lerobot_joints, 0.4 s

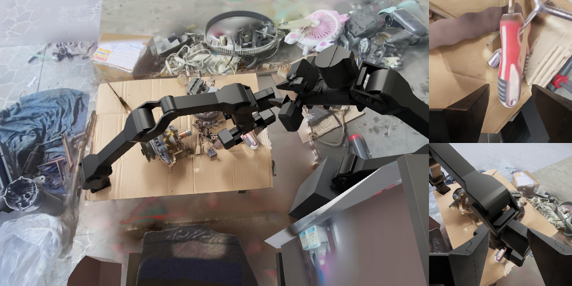R joints 1 63 83 -59 2 2, 132 -136 333, 36 69 -62, 89 -46 0, 43. L joints -7 138 122 -63 8 -101, 140 -97 50, -7 -24 -97, 49 -86 17, 47. Camera -282 12 990, 39 1 -92, 1 -100 -1
{"right_j1.pos": 0.6, "right_j2.pos": 62.5, "right_j3.pos": 82.8, "right_j4.pos": -58.7, "right_j5.pos": 1.7, "right_j6.pos": 1.5, "right_grip.pos": 50, "left_j1.pos": -7.2, "left_j2.pos": 137.8, "left_j3.pos": 122.2, "left_j4.pos": -62.8, "left_j5.pos": 8.1, "left_j6.pos": -100.9, "left_grip.pos": 55}

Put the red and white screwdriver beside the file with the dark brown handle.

{"right_j1.pos": 0.6, "right_j2.pos": 62.5, "right_j3.pos": 82.8, "right_j4.pos": -58.7, "right_j5.pos": 1.7, "right_j6.pos": 1.5, "right_grip.pos": 50, "left_j1.pos": -7.3, "left_j2.pos": 138.6, "left_j3.pos": 120.9, "left_j4.pos": -60.5, "left_j5.pos": 8.1, "left_j6.pos": -101.1, "left_grip.pos": 56}
